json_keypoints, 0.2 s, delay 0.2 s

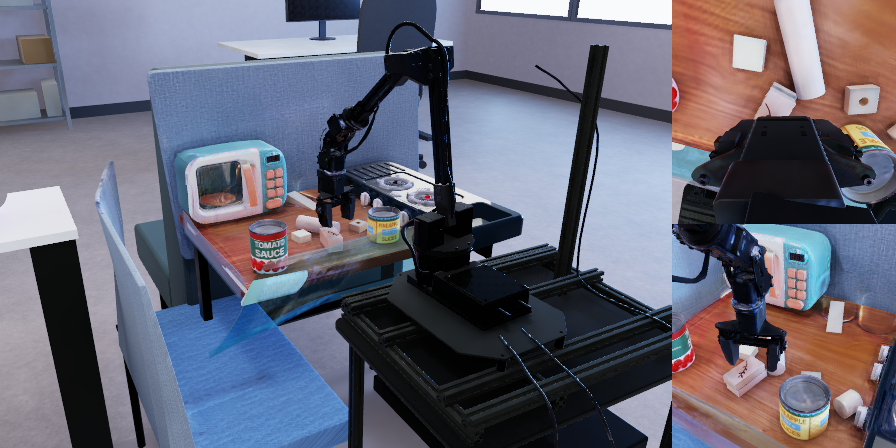R 271 43 56, -1 0 -100, 30 -95 -1, 49. Camera -681 590 503, 80 -46 -39, -50 -87 0
{"arm": {"points": [271.4, 42.8, 175.7, 260.3, 76.2, 55.9, 281.3, 10.3, 55.5]}}

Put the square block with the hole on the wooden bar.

{"arm": {"points": [293.7, -0.8, 184.1, 281.5, 32.0, 64.1, 308.6, -32.3, 64.1]}}
